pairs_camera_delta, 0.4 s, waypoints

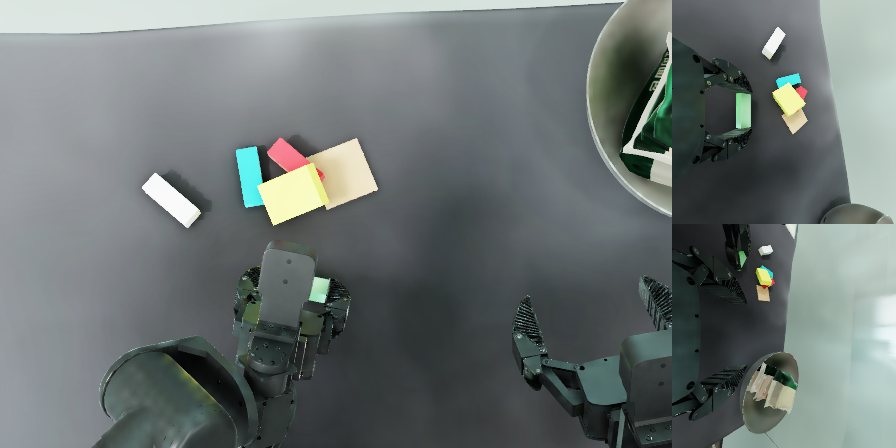R 234 59 1012, -13 -68 72, 98 -18 1, 105. L -42 67 1187, 11 -38 92, 98 20 -4, 66. Camera 1215, 0 -18 -98

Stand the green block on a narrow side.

L: position x=-43 y=-11 z=-2 rotation rx=-25.0 ry=-4.9 rz=-12.2 grip=-10
